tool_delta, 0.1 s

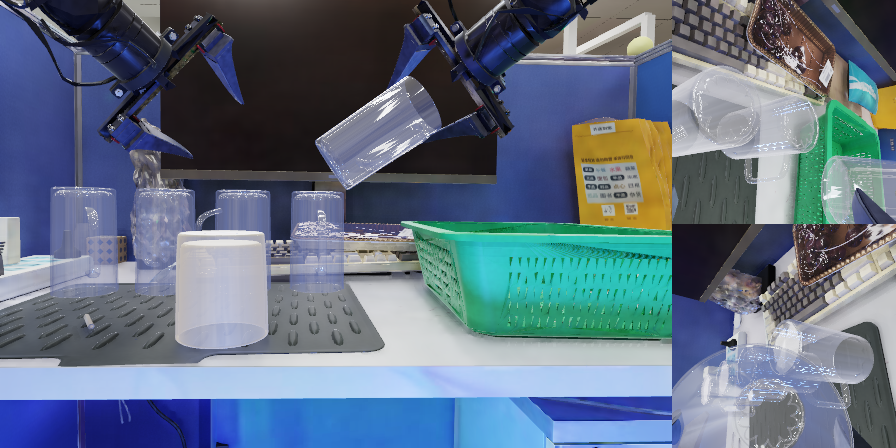R 90 -118 511, -62 45 65, 58 82 -2, 75. L -147 -96 495, 48 49 73, 67 -74 6, 87. Camera 119, 0 4 100, 100 -1 0

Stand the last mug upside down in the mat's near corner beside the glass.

R484482504517499513482 L491514485483496487501
